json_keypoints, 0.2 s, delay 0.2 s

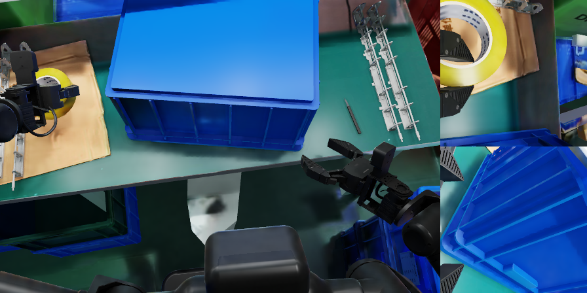R 384 -218 101, 71 60 -38, 48 -80 -37, 108. L 599 427 141, 58 -3 -82, -4 -100 0, 33. Camera 37 37 1091, 35 -2 -94, -9 -100 -2
{"right": {"points": [299.5, -290.2, 146.3, 354.1, -167.5, 124.7, 414.8, -269.5, 77.3]}, "left": {"points": [530.2, 430.7, 238.8, 598.3, 400.7, 140.9, 600.6, 454.1, 140.7]}}

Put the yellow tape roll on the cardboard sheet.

{"right": {"points": [299.4, -290.2, 146.0, 353.9, -167.5, 124.6, 414.7, -269.3, 77.1]}, "left": {"points": [530.4, 436.6, 188.7, 599.8, 425.2, 91.0, 600.1, 445.2, 91.0]}}
